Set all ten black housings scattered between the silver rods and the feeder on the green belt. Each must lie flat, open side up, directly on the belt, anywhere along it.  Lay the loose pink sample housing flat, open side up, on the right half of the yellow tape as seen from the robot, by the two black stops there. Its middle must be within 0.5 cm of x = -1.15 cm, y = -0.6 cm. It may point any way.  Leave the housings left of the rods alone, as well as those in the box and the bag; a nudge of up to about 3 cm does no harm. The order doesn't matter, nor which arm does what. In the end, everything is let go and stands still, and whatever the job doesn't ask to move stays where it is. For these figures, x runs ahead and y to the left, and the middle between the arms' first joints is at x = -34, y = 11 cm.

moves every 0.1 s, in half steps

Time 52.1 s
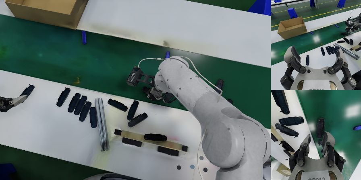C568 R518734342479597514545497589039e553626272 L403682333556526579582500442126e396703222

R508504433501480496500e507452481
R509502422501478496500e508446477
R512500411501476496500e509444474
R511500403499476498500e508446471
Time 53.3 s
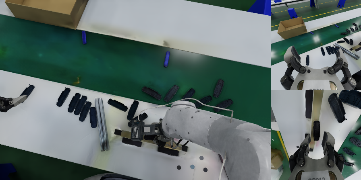C568 R520734299474597502510500599039e556605261 L403682333556526579582500442126e396703222

hold
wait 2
R502516501
R501532502
R499538498
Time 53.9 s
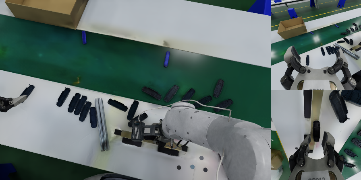C568 R520737299475597503510500599039e556607262 L403682333556526579582500442126e396703222

R499534498
R500524500
R500516500
R499508502500500500473
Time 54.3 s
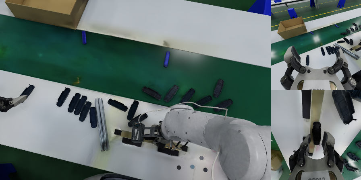C568 R520742299474597502510500599034e555611265 L403682333556526579582500442126e396703222

R498504501500500500473
R498502501500500500484
R500502500500500500486
R500502500500500500486
R498502501500500500486
R500490500
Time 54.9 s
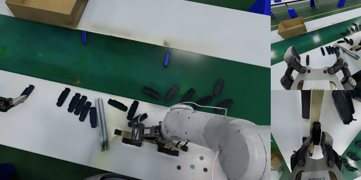C568 R520742299475597502510500599027e555610264 L403682333556526579582500442126e396703222

R500478500
R498460501
R496446501
R497464503
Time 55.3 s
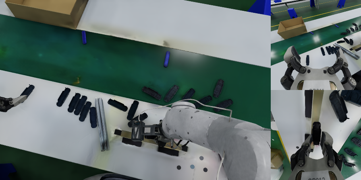C568 R520735299475597502510500599027e555606261 L403682333556526579582500442126e396703222

R499486502
hold
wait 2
R502498529501512502490
R505498559501524502490
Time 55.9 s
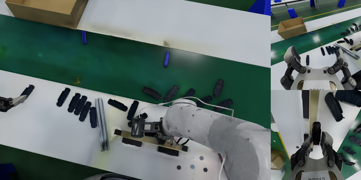C568 R520734303474596504516500599027e556606261 L403682333556526579582500442126e396703222

R509500560502522499490
R511502559501522498490
R509502568500526500490
R509502566500524500490
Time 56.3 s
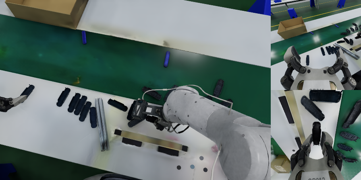C568 R522733315475597509534500594027e555610264 L403682333556526579582500442126e396703222

R511502566502524499490
R510502570502526499490
R511502566502524499490
R509502566500524500490
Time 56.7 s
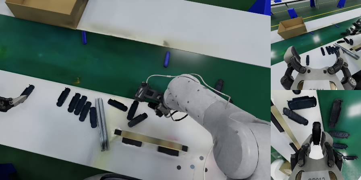C568 R524734328477596513551500586027e554615267 L403682333556526579582500442126e396703222

R511502572499528498490
R509502566502524499490
R509502566502524499490
R511504572500528500490
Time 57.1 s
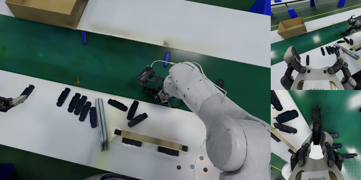C568 R526734340480597516564500576027e553622271 L403682333556526579582500442126e396703222

R507502567502524499490
R504504565502524499490
R504506570500526500490
R504508563502522501490
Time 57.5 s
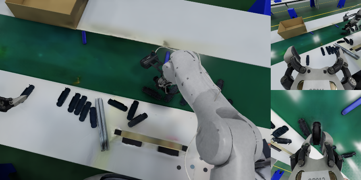C568 R528734355485597520579500561027e550634275 L403682333556526579582500442126e396703222

R500524544502514501490
R500540529500510500490
R498542515
R497534505
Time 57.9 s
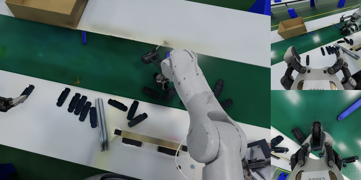C568 R528741360486597521583500556027e548645276 L403682333556526579582500442126e396703222

R500520500500500500514e508520500
R500510500500500500513e510512499
R496502501501502504510
R499500502
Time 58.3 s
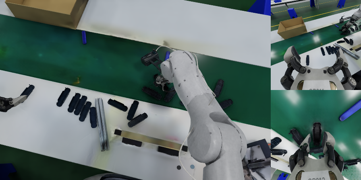C568 R528743360485597521583500556039e549647276 L403682333556526579582500442126e396703222

R500486500
R501470502
R501450502
R501440502
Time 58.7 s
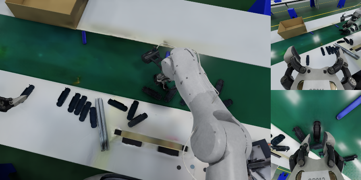C568 R529736359485597521583500556039e550643276 L403682333556526579582500442126e396703222

R499460502
R499484502
hold
hold
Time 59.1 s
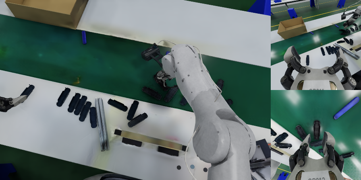C568 R528733360486597522583500556039e551639276 L403682333556526579582500442126e396703222

hold
R517500480496488501475
R534500459494476500475
R550500450491472498485
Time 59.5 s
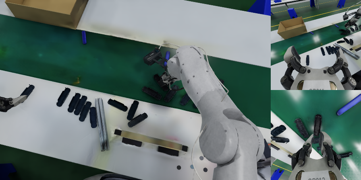C568 R532733354483597517575502566016e555636275 L403682333556526579582500442126e396703222

R551500446491470498500
R537500464496480499500
R537500462494480500500
R542500450491472498500
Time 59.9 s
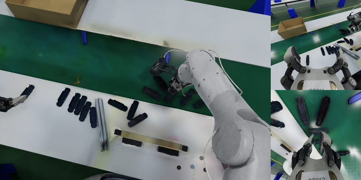C568 R540733345480598508562506579015e560631273 L403682333556526579582500442126e396703222

R539500464493482498500
R535500463494480500500
R542500452493470498500
R537502462495480497500
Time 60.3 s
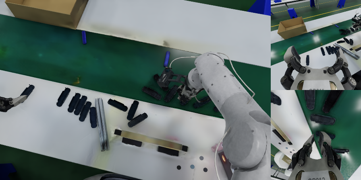C568 R548733337481598500547509588015e565628271 L403682333556526579582500442126e396703222

R533500463495482497500e534494488
R542500450493472498500e543494483
R527498463494480502500
R525498464494480500500
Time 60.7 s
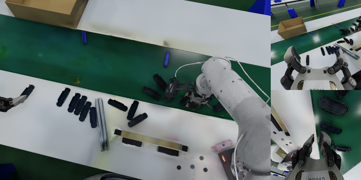C568 R555733329483598493532512594015e571627268 L403682333556526579582500442126e396703222

R538500453493472496500
R531500464495482497500
R527498463496480499500
R536498452493470498500
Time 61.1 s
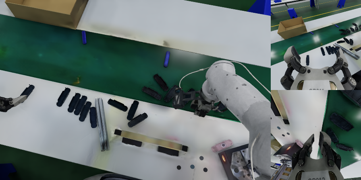C568 R562733320488598487515515598015e575624265 L403682333556526579582500442126e396703222

R527500465496480499500
R534498461493480496500
R550500450491472492500e466466499
R548498459495480489500
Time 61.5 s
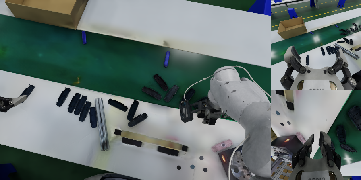C568 R569733312494598481498519598015e571618265 L403682333556526579582500442126e396703222

R534500461496482495500
R538500453494472495500
R527500463495480497500e498484492
R518498470498484499500e479480498
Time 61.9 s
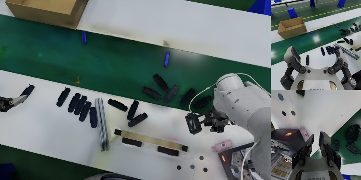C568 R575734305499598478483521596015e573616262 L403682333556526579582500442126e396703222

R533498470496480493500
R532500468496484495500
R513500482499492498500e478486502
R512500484498494499500e464486506
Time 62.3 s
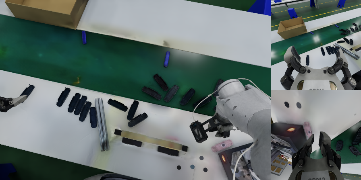C568 R579734300503597477474523594015e571613261 L403682333556526579582500442126e396703222

R520498484496490495500
R522500481499492496500
R513500486499494498500e474490503
R510498491e465494508
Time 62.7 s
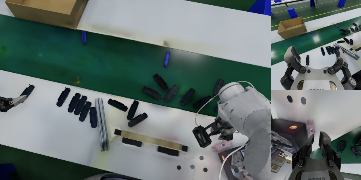C568 R581734297506597477469524592015e567611262 L403682333556526579582500442126e396703222

R512498490499496496500
R514500490499494496500
R513500488499494498500
R510498491499496498500e474496505
